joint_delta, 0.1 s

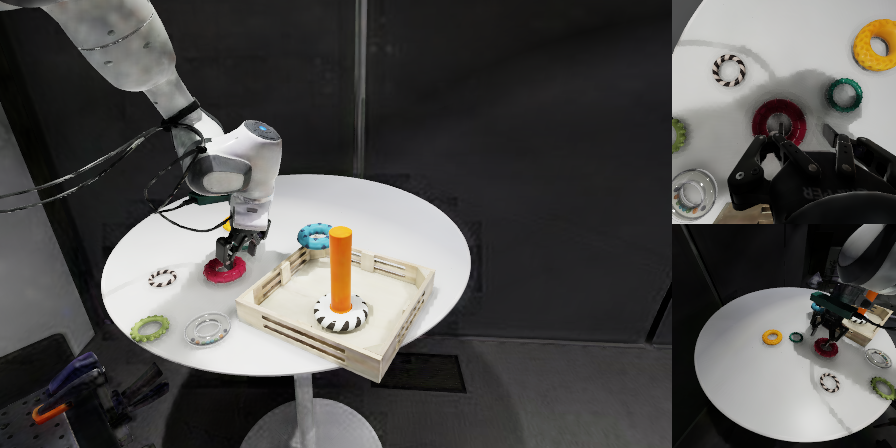R joints 19 38 0 -113 40 148 64, 552 231 18, -8 33 -94, 98 20 -1, 70. Camera 184 -484 528, 61 64 -48, 72 -69 -1

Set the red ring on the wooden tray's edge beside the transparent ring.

R499502504502505501498460
